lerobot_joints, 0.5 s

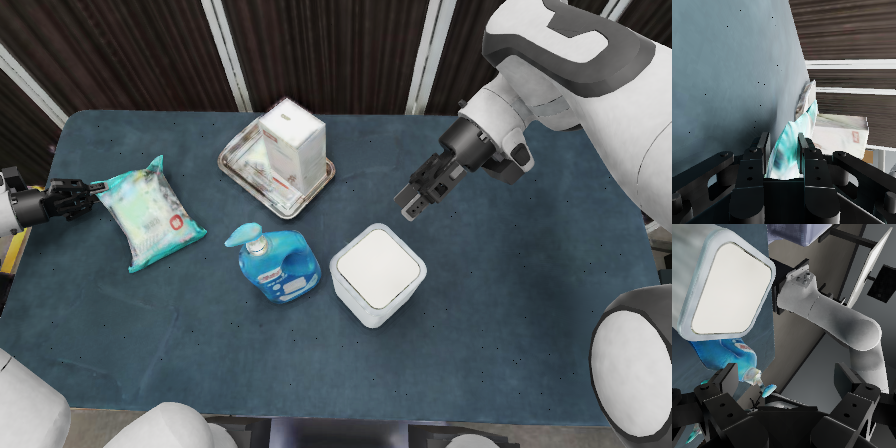R joints -14 11 11 -117 40 77 55, 403 -93 295, -60 67 -44, -61 -1 80, 85. L joints 47 51 5 -92 -65 92 11, 528 548 61, 48 -81 -33, 17 -29 94, 24. Camera 121 -3 892, 39 2 -92, 4 -100 -1
{"right_j1.pos": -13.6, "right_j2.pos": 10.7, "right_j3.pos": 11.4, "right_j4.pos": -116.6, "right_j5.pos": 40.0, "right_j6.pos": 77.4, "right_j7.pos": 54.5, "right_grip.pos": 100, "left_j1.pos": 47.1, "left_j2.pos": 51.4, "left_j3.pos": 4.5, "left_j4.pos": -91.8, "left_j5.pos": -65.1, "left_j6.pos": 92.1, "left_j7.pos": 11.5, "left_grip.pos": 28}

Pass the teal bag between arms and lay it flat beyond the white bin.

{"right_j1.pos": -17.0, "right_j2.pos": 18.5, "right_j3.pos": 8.6, "right_j4.pos": -114.2, "right_j5.pos": 52.8, "right_j6.pos": 71.1, "right_j7.pos": 71.7, "right_grip.pos": 100, "left_j1.pos": 50.6, "left_j2.pos": 58.2, "left_j3.pos": 2.2, "left_j4.pos": -84.1, "left_j5.pos": -66.2, "left_j6.pos": 85.2, "left_j7.pos": 10.8, "left_grip.pos": 0}
